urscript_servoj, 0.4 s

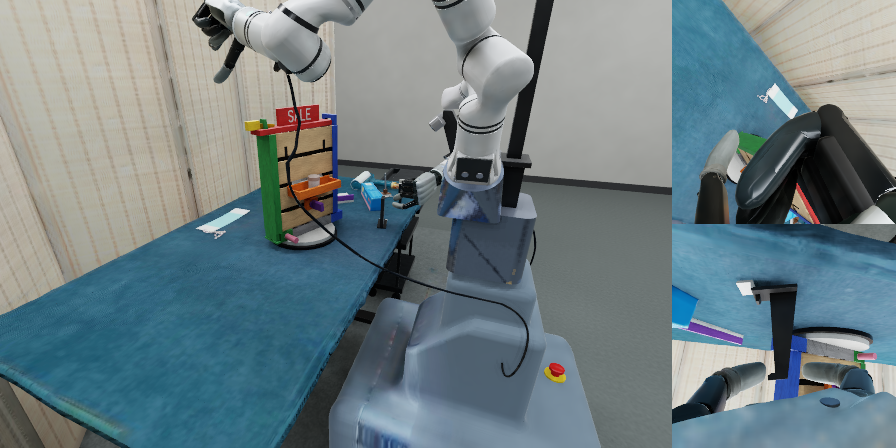R joints 17 -84 -9 -84 -137 68 -97, 220 -155 100, 86 10 -50, -17 98 -10, 31, tips -3 93 124, -15 120 151, -15 87 76, -34 79 72, -51 80 66. L joints -58 -27 9 -93 82 78 0, 500 292 507, 64 -28 -72, 47 -60 65, 85, tips 6 72 141, 17 148 151, 21 87 84, 37 78 73, 54 80 67. Camera 1 906 486, 34 -85 -40, -93 -37 -1
servoj([0.2907, -1.4584, -0.1528, -1.4628, -2.3924, 1.1835, -1.6999]) # right
rq_move(178) # right
set_thumb([-0.003, 0.093, 0.124]) # right
set_index([-0.015, 0.120, 0.151]) # right
set_middle([-0.015, 0.087, 0.076]) # right
set_ring([-0.034, 0.079, 0.072]) # right
set_little([-0.051, 0.080, 0.066]) # right
servoj([-1.0115, -0.4639, 0.1654, -1.6166, 1.4390, 1.3695, 0.0022]) # left
rq_move(46) # left
set_thumb([0.006, 0.072, 0.141]) # left
set_index([0.017, 0.148, 0.151]) # left
set_middle([0.021, 0.087, 0.084]) # left
set_ring([0.037, 0.078, 0.073]) # left
set_little([0.054, 0.080, 0.067]) # left

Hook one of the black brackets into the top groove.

servoj([0.3236, -1.4920, -0.1329, -1.3980, -2.3813, 1.1921, -1.6507]) # right
rq_move(161) # right
set_thumb([-0.003, 0.094, 0.123]) # right
set_index([-0.015, 0.120, 0.150]) # right
rq_move(38) # left
set_thumb([0.006, 0.073, 0.141]) # left
set_index([0.018, 0.148, 0.151]) # left
set_ring([0.037, 0.078, 0.072]) # left
